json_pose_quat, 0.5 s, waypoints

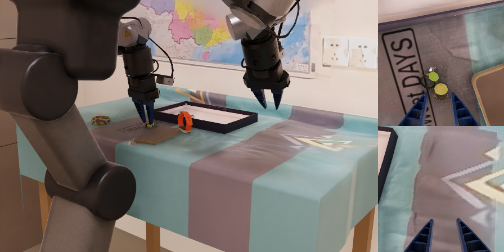R 400 -298 112, 52 9 -85, 18 -98 0, 28. L 314 89 27, 17 -3 -98, -17 -99 0, 28. Camera -741 -905 398, 76 60 -26, 62 -79 0
{"right": {"position": [0.400, -0.298, 0.112], "rotation": [0.023, -0.958, -0.086, -0.274], "gripper": 0.028}, "left": {"position": [0.314, 0.089, 0.027], "rotation": [0.008, 0.993, -0.084, 0.088], "gripper": 0.028}}

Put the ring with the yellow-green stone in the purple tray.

{"left": {"position": [0.312, 0.088, 0.012], "rotation": [0.010, 0.992, -0.086, 0.087], "gripper": 0.027}}
